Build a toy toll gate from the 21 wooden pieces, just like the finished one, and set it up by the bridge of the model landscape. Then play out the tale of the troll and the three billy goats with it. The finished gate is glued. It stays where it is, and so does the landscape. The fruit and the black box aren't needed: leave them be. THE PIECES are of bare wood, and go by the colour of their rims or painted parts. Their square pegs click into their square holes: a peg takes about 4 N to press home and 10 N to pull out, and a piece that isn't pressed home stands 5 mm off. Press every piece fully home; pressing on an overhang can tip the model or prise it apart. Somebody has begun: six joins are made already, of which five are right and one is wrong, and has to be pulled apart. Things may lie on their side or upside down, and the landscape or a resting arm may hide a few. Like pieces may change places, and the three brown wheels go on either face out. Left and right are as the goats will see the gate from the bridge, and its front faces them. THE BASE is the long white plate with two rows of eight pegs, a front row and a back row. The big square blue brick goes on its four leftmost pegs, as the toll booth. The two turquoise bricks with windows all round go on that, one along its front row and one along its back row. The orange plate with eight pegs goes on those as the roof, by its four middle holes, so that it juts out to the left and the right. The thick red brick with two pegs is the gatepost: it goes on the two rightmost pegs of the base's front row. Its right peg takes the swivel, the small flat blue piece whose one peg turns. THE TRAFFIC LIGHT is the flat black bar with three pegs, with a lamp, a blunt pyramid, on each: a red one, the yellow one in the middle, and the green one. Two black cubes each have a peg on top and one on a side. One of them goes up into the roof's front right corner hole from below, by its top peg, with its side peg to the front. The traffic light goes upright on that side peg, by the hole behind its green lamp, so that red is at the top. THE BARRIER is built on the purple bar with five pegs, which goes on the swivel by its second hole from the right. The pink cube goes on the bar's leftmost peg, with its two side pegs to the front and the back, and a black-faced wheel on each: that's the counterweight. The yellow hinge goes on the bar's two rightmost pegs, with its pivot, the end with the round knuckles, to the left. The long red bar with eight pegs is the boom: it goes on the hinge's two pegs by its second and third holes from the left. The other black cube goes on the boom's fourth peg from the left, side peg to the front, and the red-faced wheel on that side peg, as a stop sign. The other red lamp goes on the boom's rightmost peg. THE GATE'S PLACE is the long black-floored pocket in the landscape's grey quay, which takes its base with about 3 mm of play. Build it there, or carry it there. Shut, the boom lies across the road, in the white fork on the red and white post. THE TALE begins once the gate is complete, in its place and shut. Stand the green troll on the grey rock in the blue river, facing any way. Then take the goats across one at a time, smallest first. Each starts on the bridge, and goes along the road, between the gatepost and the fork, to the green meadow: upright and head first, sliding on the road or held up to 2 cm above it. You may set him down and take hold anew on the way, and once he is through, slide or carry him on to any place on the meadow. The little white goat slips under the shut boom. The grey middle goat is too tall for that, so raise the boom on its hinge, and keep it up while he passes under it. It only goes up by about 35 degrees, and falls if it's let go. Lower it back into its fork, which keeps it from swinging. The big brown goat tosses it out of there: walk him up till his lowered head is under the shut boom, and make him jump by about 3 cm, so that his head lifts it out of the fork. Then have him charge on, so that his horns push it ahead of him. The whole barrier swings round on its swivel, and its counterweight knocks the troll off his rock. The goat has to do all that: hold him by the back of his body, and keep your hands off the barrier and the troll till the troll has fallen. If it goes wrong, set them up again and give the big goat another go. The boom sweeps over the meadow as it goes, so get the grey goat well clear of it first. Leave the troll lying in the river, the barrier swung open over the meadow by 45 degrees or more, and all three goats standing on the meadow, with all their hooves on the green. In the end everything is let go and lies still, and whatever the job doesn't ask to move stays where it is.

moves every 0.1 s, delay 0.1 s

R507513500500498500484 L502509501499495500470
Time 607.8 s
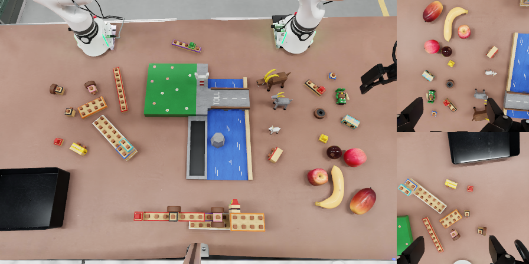C571 R350641327498600507400498507089e360596437 L619643323505600500400505496090e624595440

R515526500500495500484 L505519502499490501470
R517531500499494499484 L506522502498488501471
R521537501499492499500 L507526505498486501487
R523538504498491499500 L507526508497485502500
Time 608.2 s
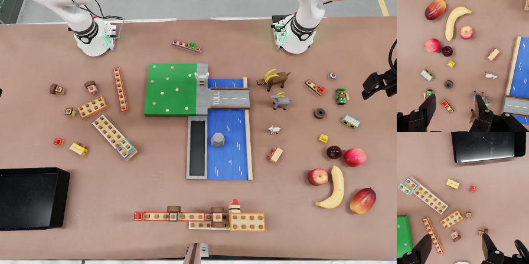C571 R354649326498600509400498503073e361596437 L620649322505600500401505487060e624595440

R525539506498490499500 L507525510497483502500
R520528509497492499500 L505517512497487502500
R520528510497492499500 L504516512497486503500
R520529510497491499500 L504517512497485503500
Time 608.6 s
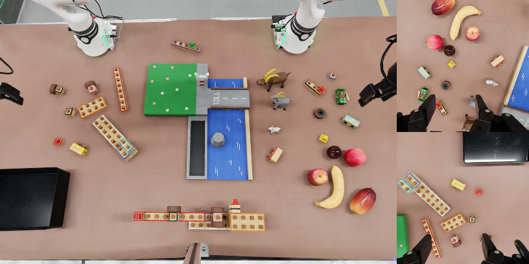C571 R360659325498600509400498496073e362596438 L622655322505600499403505475060e624595442

R523534509497489498500 L504520511496483504500
R518527508497491498500 L502516511497487504500
R520529508497491498500 L501516511497486504500
R521530508497490498500 L501516511497485504500
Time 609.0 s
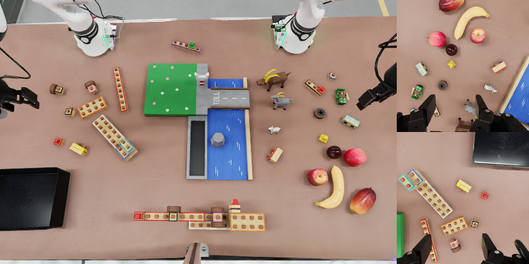C571 R365669326498600508401499487073e362596439 L624661323505600498407504462060e625594444

R524534507497489498500 L502518510496483504500
R520526508497491498500 L501514510497487504500
R521527508497490498500 L501515510497486504500
R522529507497489498500 L501515510497485504500
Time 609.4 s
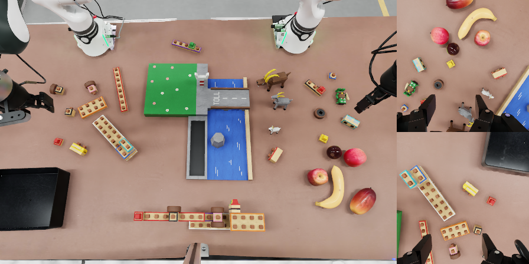C571 R371680326498600507403499478073e363595440 L626667324504600497413502450060e625594446

R524534506497488498500 L502517510496483504500
R520526506497491498500 L501513510497487504500
R520528505498491498500 L501513510497486504500
R521531503498490498500 L501513510497485504500
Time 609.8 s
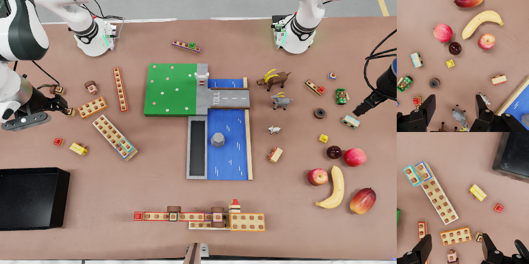C571 R377689327497600505405499468073e364596440 L627672325503600496421500439060e625594448

R524536502498488497500 L502515510497483504500
R520530501498491498500 L500512509497487504500
R521533500498490498500 L501512509497486504500
R522534499498490498500 L501513509497485505500
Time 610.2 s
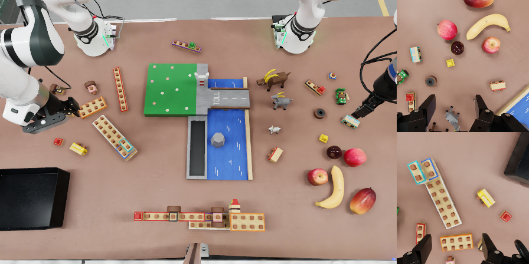C571 R382699328498600504409500459073e365596438 L628677325502600495430498429060e625593448

R525538499498488498500 L502514510497483505500
R520530500498491498500 L501511509497487504500
R520532500499491498500 L501511509497486504500
R520533499498490498500 L500512509497485504500
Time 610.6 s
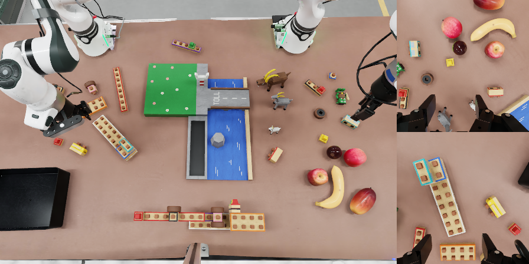C571 R388709328498600503413500450073e366597435 L630682326501600494440496420060e625593449

R523538499498489498500 L501514509497483505500
R519530499498491499500 L501510509497486504500
R519533500499491499500 L501510509497486504500
R519534499498491499500 L501511509497485504500
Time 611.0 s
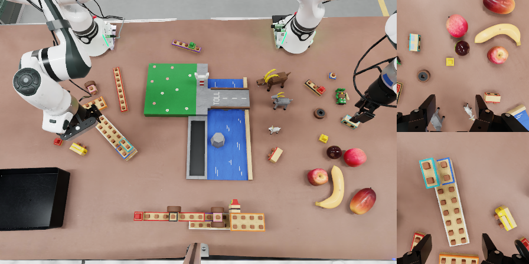C571 R394719328499600502418501443073e368599430 L631687326500600493451493413060e625593449

R520539499498490500500 L501513509497483505500
R516531499498492500500 L500509509497486504500
R515534499498491500500 L501511509498485505500
R514536498498491500500 L502513509497483505500
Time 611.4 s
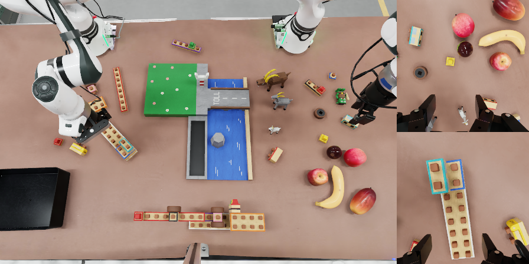C571 R399729329501600502423502437073e369601425 L632692327499600491464491407060e625593449

R512534498498491501500 L502513509497483505500
R509539498498492501500 L504518509497480505500
R505542498498493501500 L504522510498477506500
R502531498498495501500 L505525509498474507500
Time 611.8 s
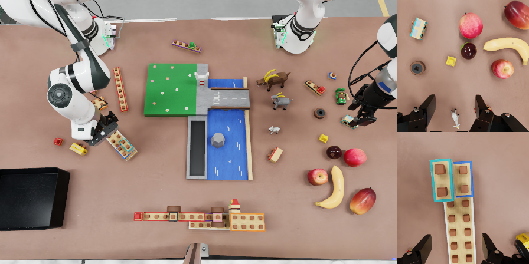C571 R403740329501600502427502432073e371604419 L633697328497599490480489403060e626593449

R500519498498497501500 L505527509498473507500
R500506498498498500500 L506529507498473507500
R499498497498498500500 L506530506498473507500
R499496497498498501500 L506531505498473507500
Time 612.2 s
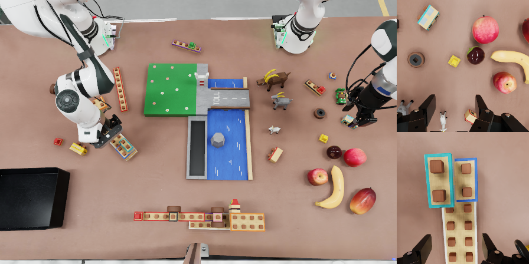C571 R403747329501600502428502430073e372607415 L636705330495599487506488401060e626593449

R499496498 L507532505498472507500
R499496498 L507533504499472507500
R499496499 L507534504499473508500
R499497500 L507534504499473508500
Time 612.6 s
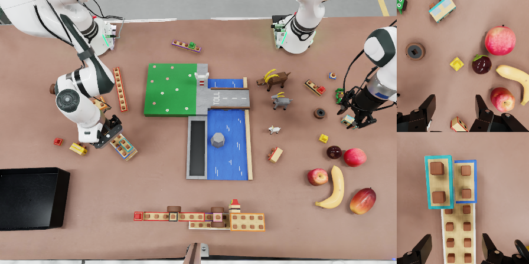C571 R404747328500600501429501429073e372607415 L638715331493599484533488406060e627594446

R499497501 L507535503499473508500
R499498501 L508536504500473507500
R498499501 L508537504500473507500
R498500502 L508538503500473508500
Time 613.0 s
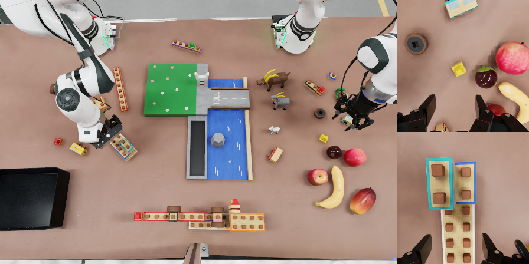C571 R404746328500600500430500429073e372607415 L640726332490598482557491418060e628595441

R499500502 L507539502500473508500
R499501503 L506528502500480506500
R500501503 L505526501500482505500
R500500502 L503522499500484504500
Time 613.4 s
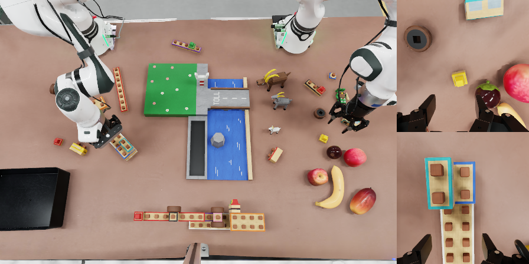C571 R403746328500600500430500429073e372607415 L642737333488597480574495433060e629597434

R500500502 L502521499500485504500
L501515499500489503500
L498513498500492503500
L497510496499494502500
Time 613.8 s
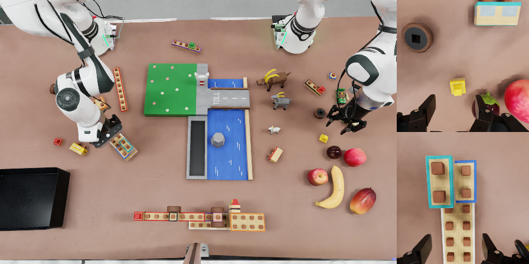C571 R403746328500600500430500429073e372607415 L643743333488597480582498442060e630599429

L496509494499494502500
L495509493499495502500
L495510493499496502500
L496510493499496501500
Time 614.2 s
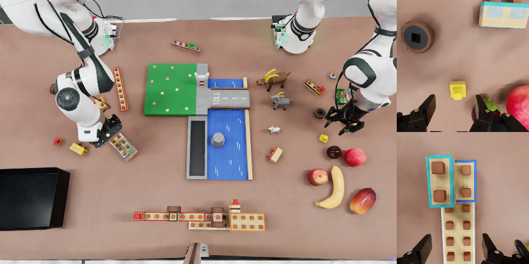C571 R403746328500600500430500429073e372606416 L643746333487597479584499446060e630600426

L497510493499496501500
L497507494499497501500
L497504494499497501500
L497501495
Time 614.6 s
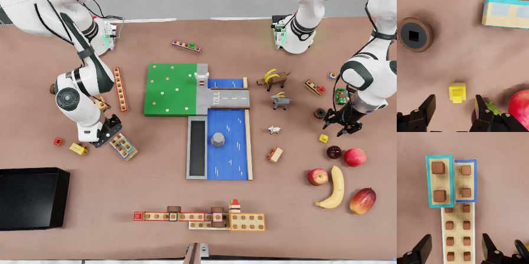C571 R403746328500600500430500429073e372606416 L643749333488597479585500447060e630601424

L497499495
L497499496
L497499496
L498499497
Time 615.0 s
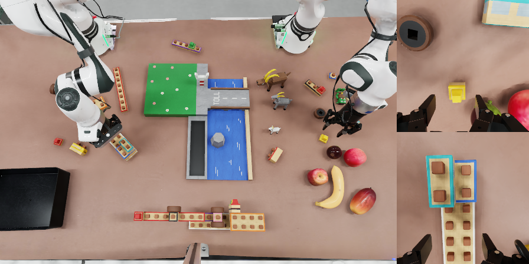C571 R403746328500600500430500429073e372606416 L642749332488597479585500448060e630601423

L499500498
hold
hold
hold
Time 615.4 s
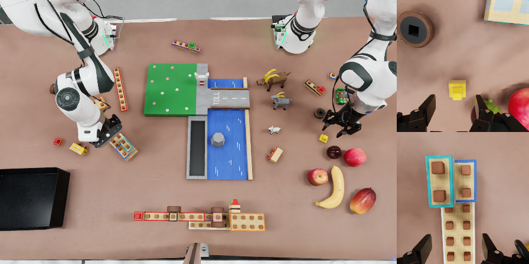C571 R403746328500600500430500429073e372606416 L642748331487597478586500449060e630602423

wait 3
R501509499 L498509497
R501516499 L496517494
R502522499 L495523492
R503521497 L496520493
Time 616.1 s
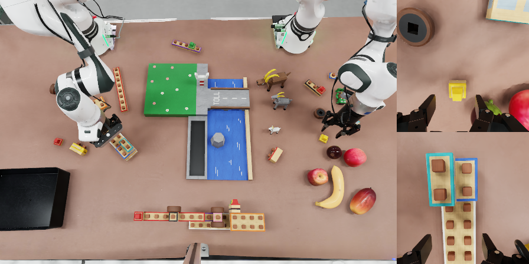C571 R403748329499600501429500429073e372607415 L641751330487597478587500451060e630603421

R503523495 L499519493
R502522493 L500515494
R502521493 L501512495
R501520492 L501511497
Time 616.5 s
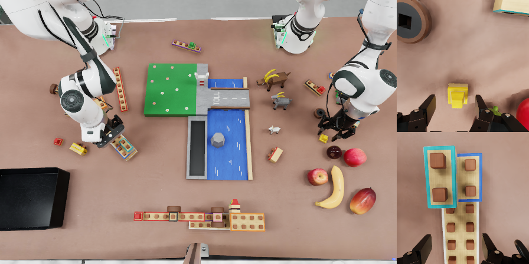C571 R403751330499600501430500429073e372608413 L640756329488597478587500451060e631606416

R501518492 L501510497
R501515492 L501507498
R501515491 L500507498
R501515491 L500507498
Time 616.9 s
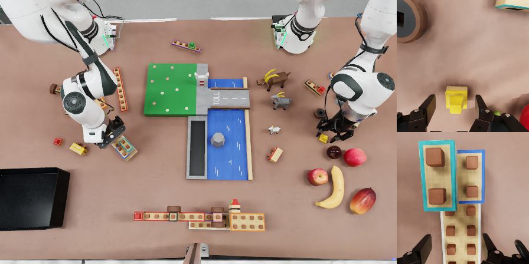C571 R404755330499600501430500429073e373609411 L640759328487597478587500451060e631608413

R501515491 L500506498499503499500
R501513491 L501504499500503499500
R501511491 L501502500
R501509491
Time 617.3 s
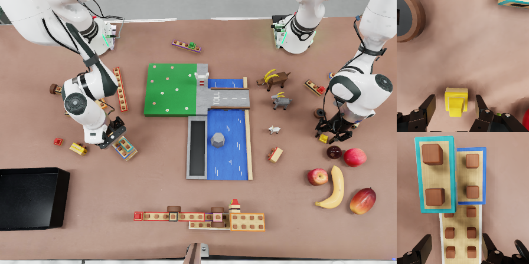C571 R403756330499600501430500429073e373610410 L639761328488597478587500451060e631609412

R501508491
R501507492
R501505493
R501503495
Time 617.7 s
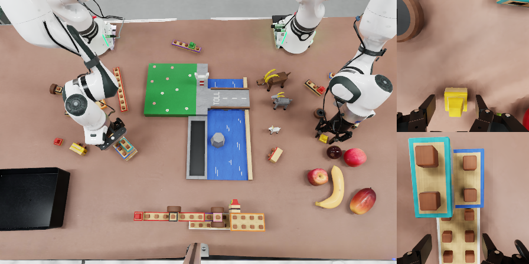C571 R403758329500600500430500429073e373611409 L639761327488597478587500450060e631609412

R501501497
hold
hold
R500498502
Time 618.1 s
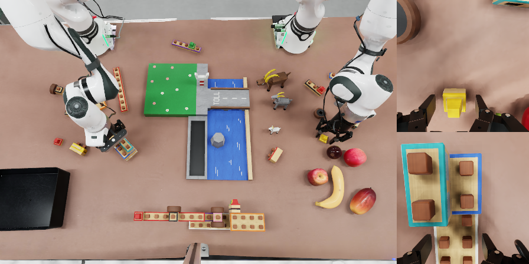C571 R404759328500600500429500429073e373612408 L640761327488597478586499449060e631609412

R499498502
R499498502
R499498502
R499498502
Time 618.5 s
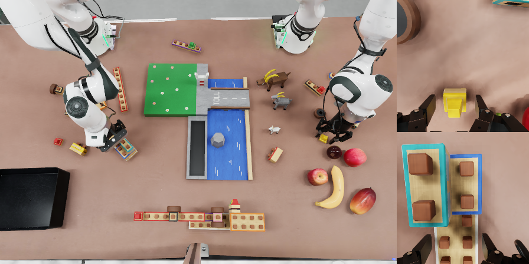C571 R404759328500600500430500429073e373612408 L640761327488597478586499449060e631609412

R499498502
R499498502
R499498502499500500460 L500499500500500500460
R499498502499500500460 L500499500500500500460
R499498502499500500460 L500499500500500500460
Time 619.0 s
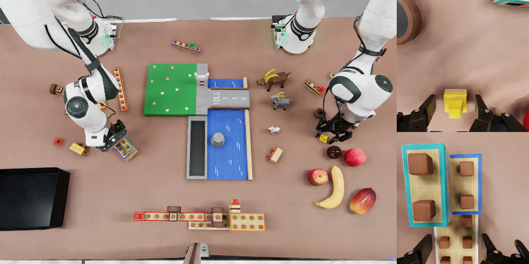C571 R404759328500600500430500429063e373612408 L640761328488597479586500449052e631609412

R499497503499500500460 L500499500500500500460
R498497506500500500460 L500499500500500500469
R498497505500500500460 L500499500500500500469
R498496504500500500460 L500499500500500500469
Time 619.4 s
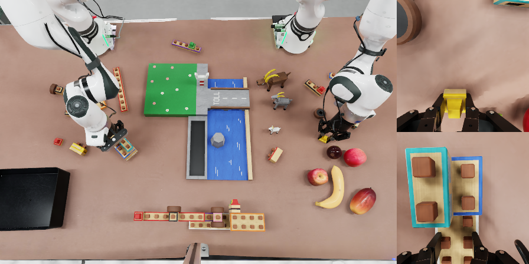C571 R404758328500600500430500429046e373612408 L640761328488597479586500449031e631609412

R498496504
R498496504
R498496504
R498496504
R499496504
R499496503
R500497501
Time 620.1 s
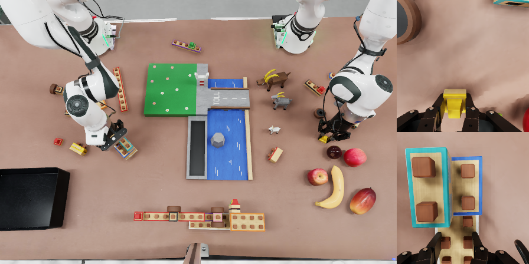C571 R404758329499600500430500429046e373612409 L640761328488597479586500449031e631609412

R500497499
hold
hold
hold
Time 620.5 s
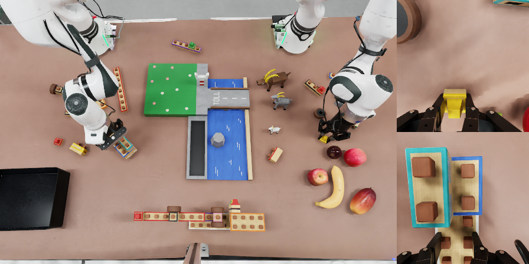C571 R404757329499600499430499429046e373611410 L639761327488597478586500449031e631609412

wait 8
R501501500 L500493500
R501501500 L500486500
R501501500 L500479501
L499475501
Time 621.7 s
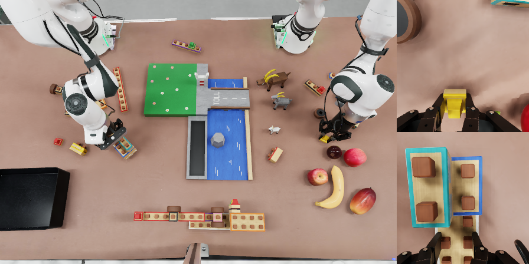C571 R404757329499600499430499429046e373611410 L640760327488597479586500449031e631608413

L498475506
L497476512
L497479520500506499490
L497481525501512498490
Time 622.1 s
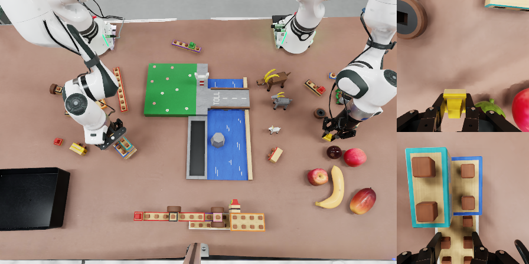C571 R404757329499600499430499429046e373611410 L640753328487597479586500449031e630604418

L498482531501518497490
L499483535501523496490
L500485537500526496490
L500486537500528496490
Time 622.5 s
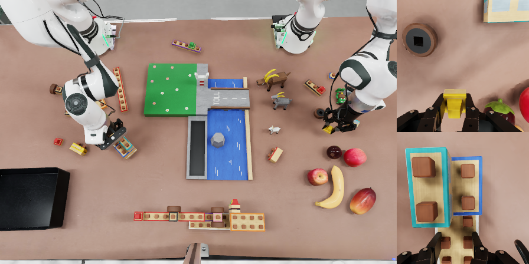C571 R404757329500600499430499429046e373611410 L640748336487598483577500436031e629600426

L500487536500528496490
L501488534500528496490
L501488532500528497490
L502489531500529498490
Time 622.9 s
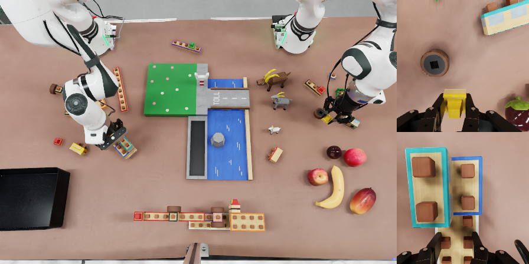C571 R404757329500600500430499429046e373611410 L639745347486598489558499418031e629597434

L502489530500529498490
L503490529500529499490
L503490528500529499490
L502490528499529499490
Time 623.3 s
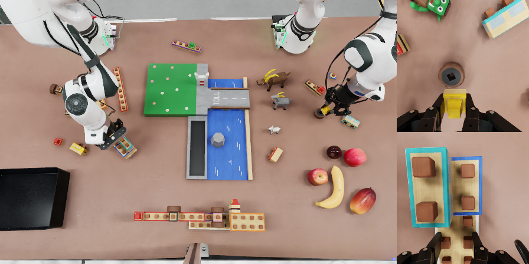C571 R404757329500600500430499429046e373611410 L639744357485599496533501406031e628595441

L502490527499529500490
L502490527499529500490
L502490527499529501490
L502490526498528501490
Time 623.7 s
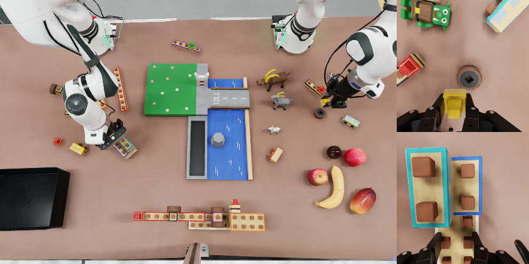C571 R404757329500600500430499429046e373611410 L639742366485599502507503400031e628594447

L502490526498528502490
L502491527498529502490
L502491527498529503490
L502491527498529503490
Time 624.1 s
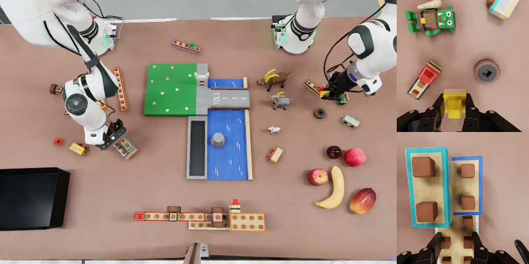C571 R404757329500600500430499429046e373611409 L639741375485598508480505402031e627593454

L502491527498529504490
L502492527498528504490
L501494528497528505490
L501496529497528505490
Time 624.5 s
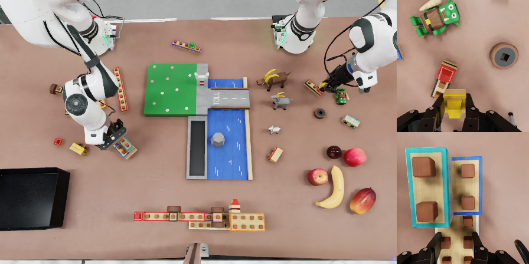C571 R404757329500600500430499429046e373611409 L640740385484598515454506411031e627593460

L501496519497521504490
L501501515497519504490
L501504511497518504490
L501506508497516504490
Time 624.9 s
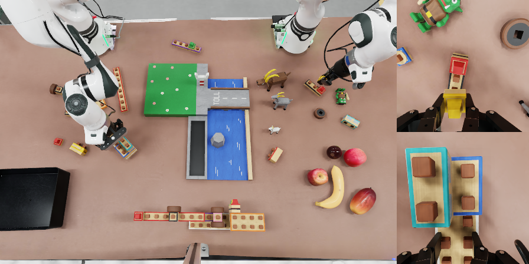C571 R404757329500600500430499429046e373611409 L639741393484597519437504422031e627593465

L501509502497512503490
L501510497496509502490
L502511492496507501490
L503512490496507501490
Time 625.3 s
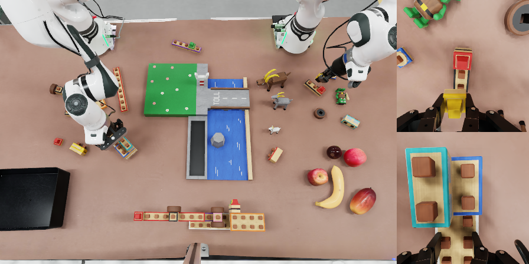C571 R404757329500600500430499429046e373611409 L639743397483596521430503428031e628593465

L503513489497506501490
L502514489497506501490
L502515488497506501490
L501512488497505501490
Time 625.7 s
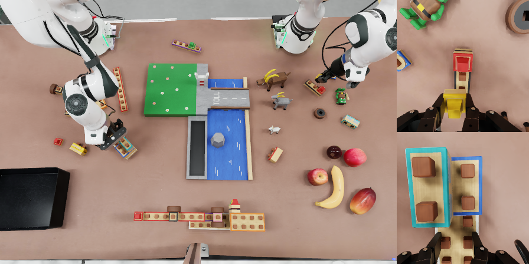C571 R404757329500600500429499429046e373611409 L640745398483596521428502430031e628593463

L501509488497504501490
L501506488497503501490
L501505487497503501490
L501504486497503501490
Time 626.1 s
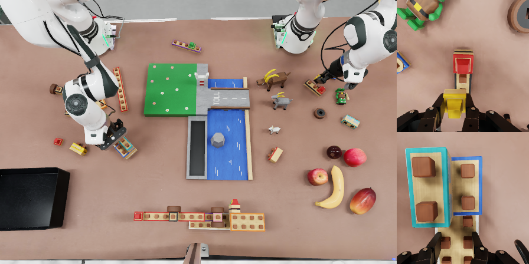C571 R404757329500600500430500429046e373611409 L640747398484596521427503432031e628593460

L500503488497502501490
L499502491
L498501493
L498500496
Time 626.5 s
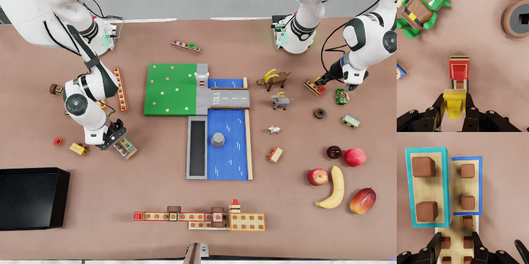C571 R404757329500600500430500429046e373611409 L640748396484597519425501434031e629593459

L498500498
hold
hold
hold
